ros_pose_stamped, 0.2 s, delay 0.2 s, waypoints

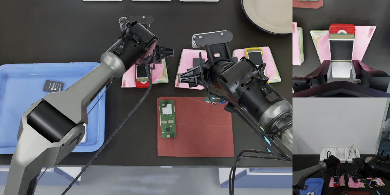R 355 -143 163, 52 8 -85, -16 99 0, 61. L 440 14 69, 32 -2 -95, -4 100 -3, 41. Camera 5 -2 854, 38 1 -93, 0 -100 -1
right_pose: {position: {x: 0.3552, y: -0.1433, z: 0.1635}, orientation: {x: -0.079, y: 0.958, z: 0.020, w: 0.274}}
right_gripper: {position: 0.0614}
left_pose: {position: {x: 0.4404, y: 0.0138, z: 0.0686}, orientation: {x: -0.023, y: 0.986, z: -0.014, w: 0.162}}
left_gripper: {position: 0.0408}

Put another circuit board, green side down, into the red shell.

right_pose: {position: {x: 0.3554, y: -0.1437, z: 0.1628}, orientation: {x: -0.075, y: 0.958, z: 0.021, w: 0.275}}
right_gripper: {position: 0.0617}
left_pose: {position: {x: 0.4404, y: 0.0138, z: 0.0586}, orientation: {x: -0.021, y: 0.987, z: -0.007, w: 0.156}}
left_gripper: {position: 0.0000}
